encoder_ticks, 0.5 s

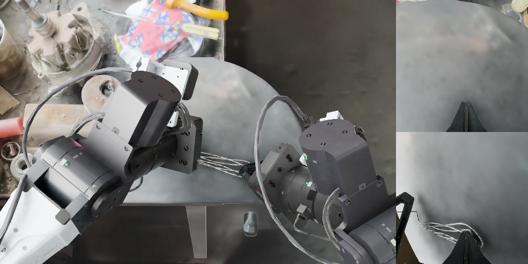R joints 30 49 49 -44 -16 71, 204 -59 213, 46 58 -67, -35 -57 -74, 0. L joints -38 68 63 -42 0 -24, 266 23 224, 54 -42 -73, -33 -90 28, 0. Camera -12 -4 897, 37 2 -93, 1 -100 -2
2389,2609,2609,1546,1867,2852,0,1614,2826,2767,1573,2047,1776,0

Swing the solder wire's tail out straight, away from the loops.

2380,2629,2586,1521,1880,2843,0,1740,2731,2669,1620,2150,1938,0
